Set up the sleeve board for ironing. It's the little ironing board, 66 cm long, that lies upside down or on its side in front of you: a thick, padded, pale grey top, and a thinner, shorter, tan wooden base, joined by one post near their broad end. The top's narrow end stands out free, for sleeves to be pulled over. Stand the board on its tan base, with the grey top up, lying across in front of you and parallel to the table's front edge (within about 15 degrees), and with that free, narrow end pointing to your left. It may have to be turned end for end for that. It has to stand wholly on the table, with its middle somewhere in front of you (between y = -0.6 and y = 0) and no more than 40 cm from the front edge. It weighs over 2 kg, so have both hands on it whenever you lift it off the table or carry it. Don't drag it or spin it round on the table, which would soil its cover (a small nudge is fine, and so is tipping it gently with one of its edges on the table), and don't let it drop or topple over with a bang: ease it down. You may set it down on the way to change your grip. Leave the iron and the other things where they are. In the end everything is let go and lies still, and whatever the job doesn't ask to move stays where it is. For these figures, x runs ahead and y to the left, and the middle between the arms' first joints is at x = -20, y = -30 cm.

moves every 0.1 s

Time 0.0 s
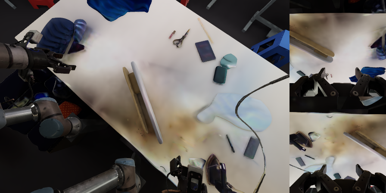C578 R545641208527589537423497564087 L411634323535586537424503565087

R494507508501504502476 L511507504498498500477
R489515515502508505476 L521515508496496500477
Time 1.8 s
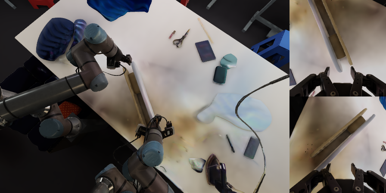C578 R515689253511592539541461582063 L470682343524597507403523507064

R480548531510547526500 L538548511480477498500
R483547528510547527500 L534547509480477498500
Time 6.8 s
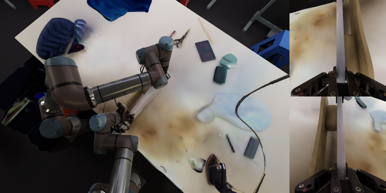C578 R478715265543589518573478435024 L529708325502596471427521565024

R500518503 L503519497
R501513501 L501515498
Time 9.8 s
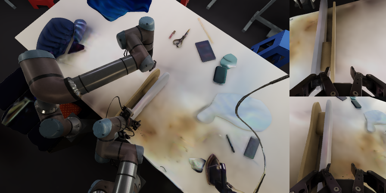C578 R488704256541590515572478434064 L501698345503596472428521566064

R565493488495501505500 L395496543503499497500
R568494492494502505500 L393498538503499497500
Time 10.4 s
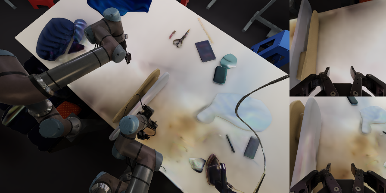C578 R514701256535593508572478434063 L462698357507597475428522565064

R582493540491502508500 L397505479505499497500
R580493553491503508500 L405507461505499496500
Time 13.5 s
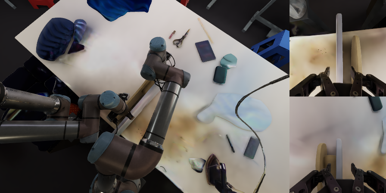C578 R528701327517598485572478434063 L473707265516598486428522566064

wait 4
R501509497 L502510495
R502518494 L503519491
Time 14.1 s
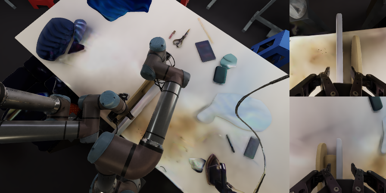C578 R528701327516598485572478434063 L474707265516598486428522566064

R504530492 L505531490500499500500
R506538492501499500500 L505540491
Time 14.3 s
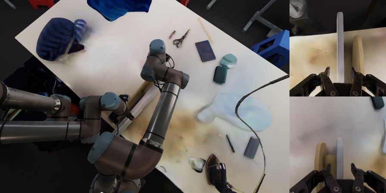C578 R528704326516598485572478434063 L474710264516598486428522566064

R507536492 L506540493
R507535493 L505538494
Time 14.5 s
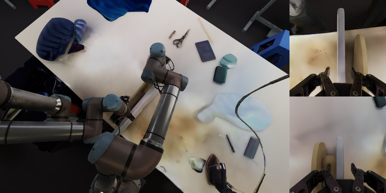C578 R529710325516598486572478434063 L475716262516598486428522565064

R505523495 L503527496
R504513497 L501516498
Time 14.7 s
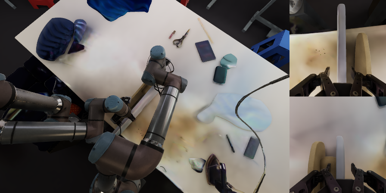C578 R530713325517598486572478435063 L476719262517598486427522565064

R502505498500500500460 L500508499500500500460
R501500499500500500460 L499502500500500500460
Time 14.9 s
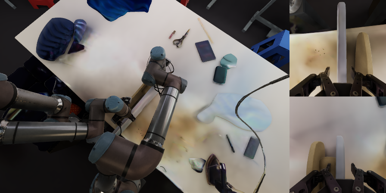C578 R530714324517598486573478435063 L476720262517598486427522565064

R501499499500500500460 L499501500500500500460
hold
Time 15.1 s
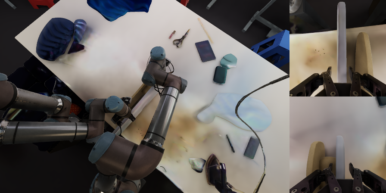C578 R530714324517598486573478435045 L476720262517598486427522565047

R501499500500500500460 L499500500500500500460
R501499500500500500463 L499500500500500500460
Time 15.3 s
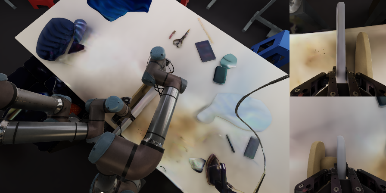C578 R530714324516598486573478435025 L476720262517598486427522565025

R501499500500500500474 L499500500500500500474
R501499500500500500475 L499500500500500500476
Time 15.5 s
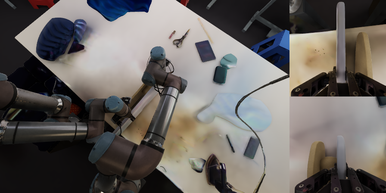C578 R530714324516598486573478435024 L476720262517598486427522565024

R501499500500500500475 L499500500500500500476
L499500500500500500476
R502489498499501500490 L498490500
R503479496499502499490 L497479500500502500490
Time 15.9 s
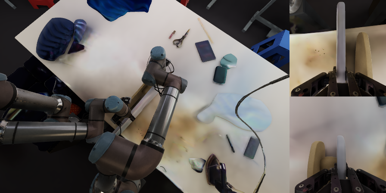C578 R530713324516598485573478435024 L475720262517598486427522565024

R509470483496510496490 L488471501496510497490
R514464471494517493490 L480464502493517493490
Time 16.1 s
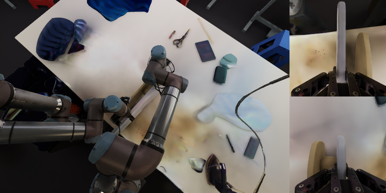C578 R531711322516597483571477433024 L474717262516597485429522567024

R519463456490525489490 L472465505489525490490
R521466445487531488490 L465468508486531488490
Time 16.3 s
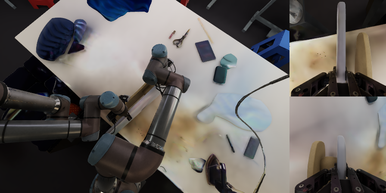C578 R532708319518596480566473430024 L472714262518597481434526571024

R521472438485534488490 L464473512483535488490
R520477435483536488490 L465477515482536488490
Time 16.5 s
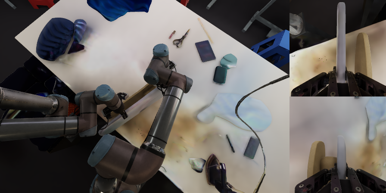C578 R535704312519594471554466423024 L468710263519594473446533577024

R518481433482536489490 L469481518481536489490
R516484432481536490490 L473484520480536490490
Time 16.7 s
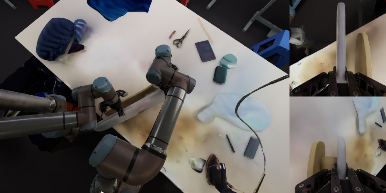C578 R537702302517590459537455419024 L462707266517590460463543582024

R514487431481536492490 L478487522479536492490
R511491430480536493490 L481489524479536494490
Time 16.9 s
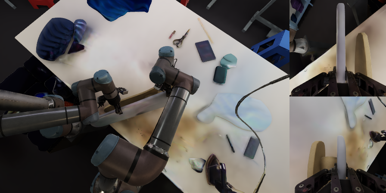C578 R538700294513585450523448418024 L460706269513586451478551583024

R508495430480536495490 L486491526478535496490
R506496429479536497490 L490493527478535497490
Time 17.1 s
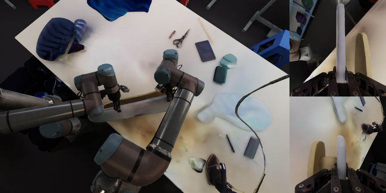C578 R539699287508582443513442419024 L458705271508582444488557582024

R503499429479536499490 L495495528478535499490
R500500429479535500490 L498496528478535501490
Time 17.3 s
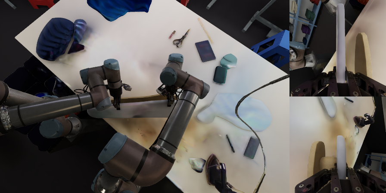C578 R540699279500576435501435424024 L457705274500577436500564577024

R497502429480535502490 L503498528479535502490
R494504429480535503490 L506499528479535504490
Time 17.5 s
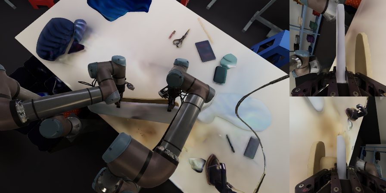C578 R540699270490571430490429430024 L457704277489571431511570570024

R491507429480535505490 L511502527480535506490
R488508430480535506490 L515504526480534507490
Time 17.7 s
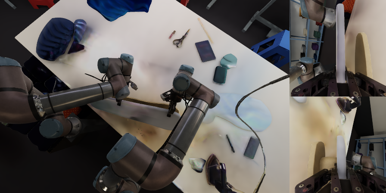C578 R539700262478564427482423438024 L458704281477565427519576562024

R485511431481535508490 L519509524481534509490
R483515432482534509490 L522512521482534510490
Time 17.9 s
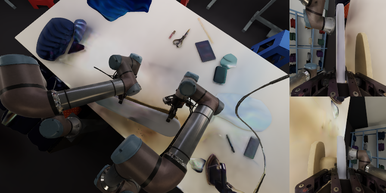C578 R537702251462556426475417450024 L461705284462557427526582550024

R483519441485530509490 L522517517484530509490
R483522450488526508490 L521521514487525509490
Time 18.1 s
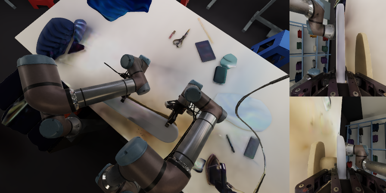C578 R535704244450549429472413460024 L464707287450550429529587541024

R487523467492517506490 L514523509491517506490
R492524481495510503490 L509525505495510504490
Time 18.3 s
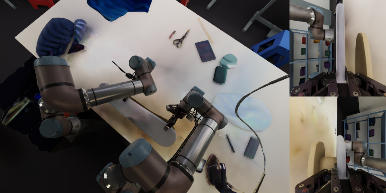C578 R533707239443545432471411465024 L466710288443545431529589535024

R495521491498505502490 L504522502498505502490
R498518497 L501519501
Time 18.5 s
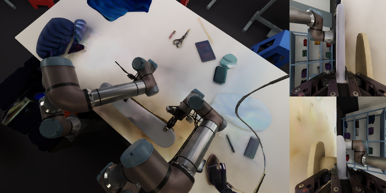C578 R533709238441544433471410467024 L466712288441544432529590533024

R498514499 L500514501
R499509499 L499509500
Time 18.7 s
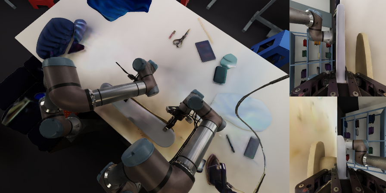C578 R533711238440544433471410467024 L466714288441544433529590533024

R499506499 L499506500
R499503499 L499503500
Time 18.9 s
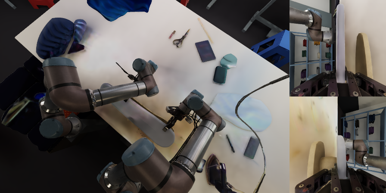C578 R533712238440544433471410467024 L466715288441544433529590533024

R504507505499499500514 L504505505500500500514
R509512511499499500512 L509508511500500500512
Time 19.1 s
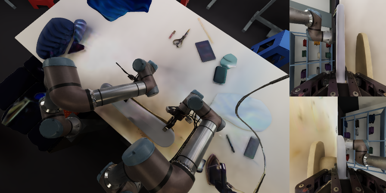C578 R533712238440544433471410467024 L466715288440544433529590533024

R513518515499499500525 L512512515500500500526
R515524518500499499525 L514516518500499500526
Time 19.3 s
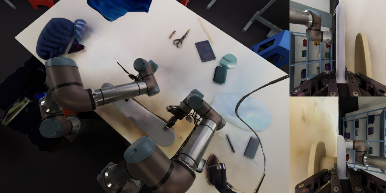C578 R535714240440543432471410467031 L468717290441544433529590533031

R513526517500500499534 L513519516500500500535
R510526514500500500522 L511519513500500501523
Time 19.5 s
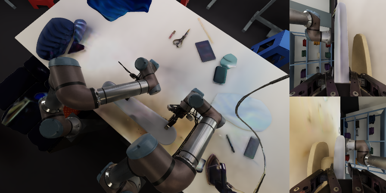C578 R537717242441544432471410467046 L469719292441544433529590533047

R508524511500500500521 L509519511500500500522
R506523509500500500516 L507518509500500500516
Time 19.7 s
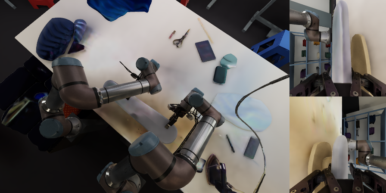C578 R538720243441544432471410467057 L471721293441544433529590533058

R504519507500500500514 L506515507500500500514
R502515505500500500511 L504513505500500500511
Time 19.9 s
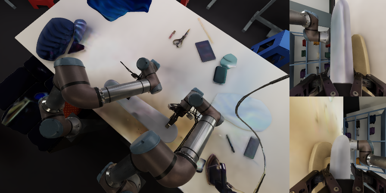C578 R539722244441544433471410467064 L471723294441544433529590533065

R501510504500500500507 L503509504500500500506
R500506503500500500505 L502506502
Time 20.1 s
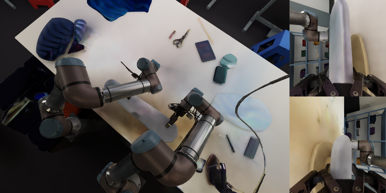C578 R539724244441544433471410467069 L472724294441544433529590533069

R499504502 L501504502
R499503501 L501503501
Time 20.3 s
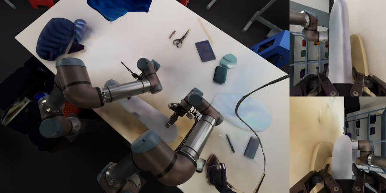C578 R539724244441544433471410467070 L472724294440544433529590533070

R498502501 L501502501
R498502501 L501502501
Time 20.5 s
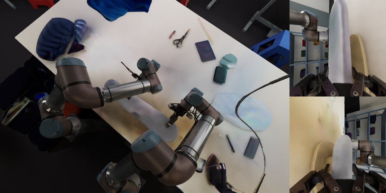C578 R539724245441544433471410467070 L472724294440544433529590533070

hold
hold
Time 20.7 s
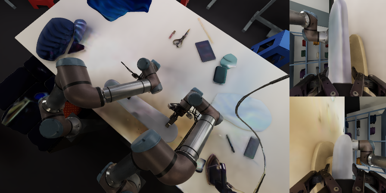C578 R539724245441544433471410467070 L472724295441544433529590533070

hold
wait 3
R510496510 L509496510
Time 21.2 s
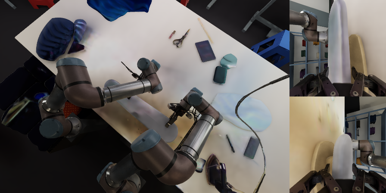C578 R539725245441544433471410467070 L472725295441544433529590533070

R519493521 L518493521
R528489531 L526489531
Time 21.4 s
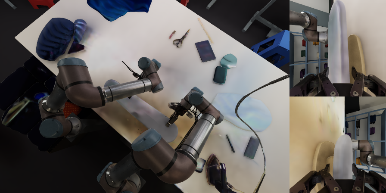C578 R541724247441544432471410467070 L474724297441544433529590533070

R533487538 L532487538
R529486533505500496517 L527487533504500496518
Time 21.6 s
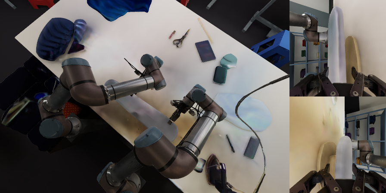C578 R544723251441544433471410467070 L478723301441544433529590533070

R523487527509500492517 L522487526509500492518
R518470521517500486517 L517471521516500486518
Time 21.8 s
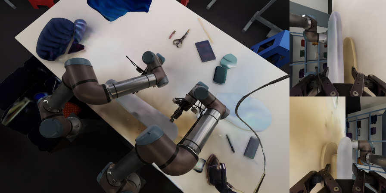C578 R547721254441546433470411466070 L480721304441546433531589534070

R516453518522500481517 L515454517522500481518
R511432513524500479508 L511432512523500480509
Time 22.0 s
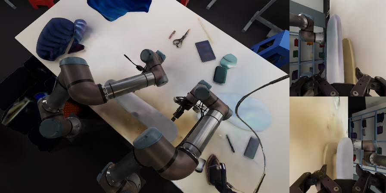C578 R549719256444554437464416460087 L482719307444554437536584540088

R507419508523500480500 L507419507522500481500
R504426503518500485500 L503426502517500485500
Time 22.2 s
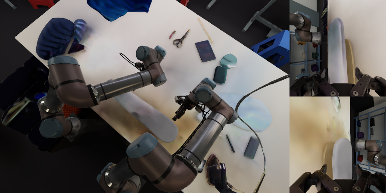C578 R550710258450565443457424452087 L484710308449565443543576548088

R501437500513500489500 L500437499513500489500
R500460499507500494500 L499461498507500494500
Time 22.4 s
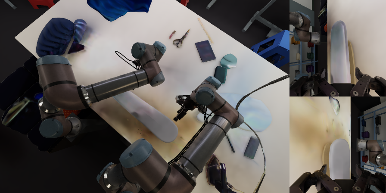C578 R550700258454572448452431446087 L484700308454572448548569554088

R500479499503500497500 L498480498503500497500
R500491499 L499492499
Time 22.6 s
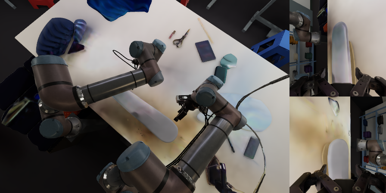C578 R550697258455574449451433445087 L484697308455574450549567555088

R500496499 L499497499
R501498500
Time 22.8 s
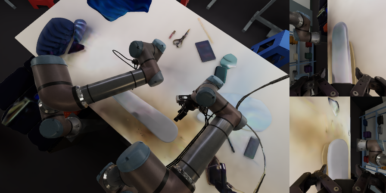C578 R550697258456574449451433445087 L484696308456574450549567555088

R501498500
R501498500
R501498500
R501498500
R501498500
hold
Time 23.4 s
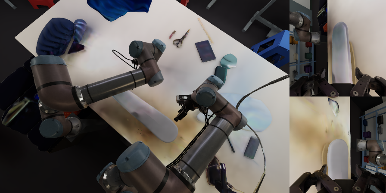C578 R550696258456574449451433445087 L483696308456574450549567555088

hold
hold
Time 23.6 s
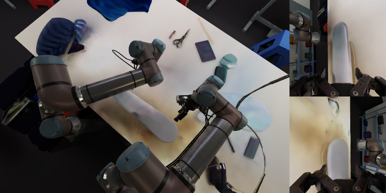C578 R551696258456574450451433445087 L483696308456574450549567555088

hold
hold
